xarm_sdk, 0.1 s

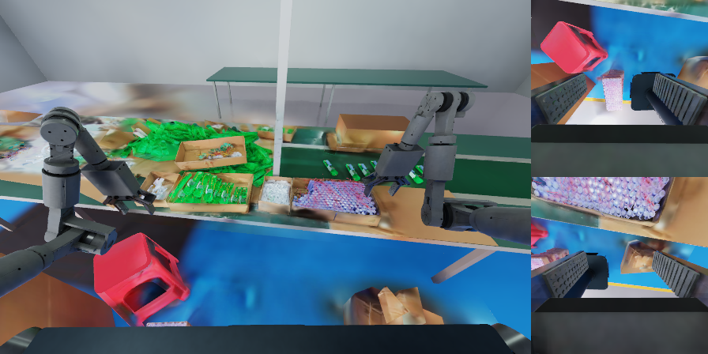R 502 -407 295, -1 0 -100, 3 -100 0, 81. L 431 418 295, 2 -2 -100, -3 -100 2, 81. Base. Camera 56 0 774, 75 0 -66, -1 -100 -1
right.set_servo_cartesian([502.4, -407.4, 294.7, 180.0, 0.3, 1.6])
right.set_gripper_position(850)
left.set_servo_cartesian([430.7, 417.7, 294.8, 179.1, -1.1, -1.5])
left.set_gripper_position(850)
base.move(0.0, 0.0, 0.0)

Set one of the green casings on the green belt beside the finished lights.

left.set_servo_cartesian([430.4, 417.9, 294.8, 179.1, -1.1, -1.4])
base.move(9.4, -1.1, 0.8)
